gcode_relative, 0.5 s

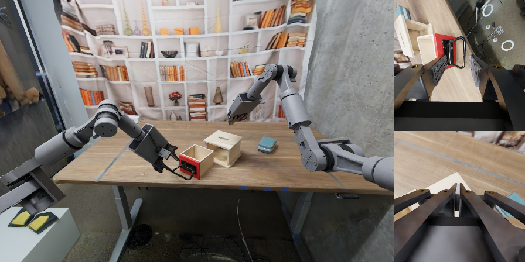R 814 -170 204, 61 21 -77, 33 -94 1, 0. L 597 92 114, 41 -40 -82, -66 49 -57, 41. Base. Camera 47 1 507, 91 0 -42, -1 -100 -1

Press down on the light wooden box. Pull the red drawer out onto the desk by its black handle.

T1 G91 G1 X-0.9 Y-0.6 Z1.6
T2 G91 G1 X-0.9 Y0.4 Z1.6 A0.1 B-0.1 C-0.1 S42.2
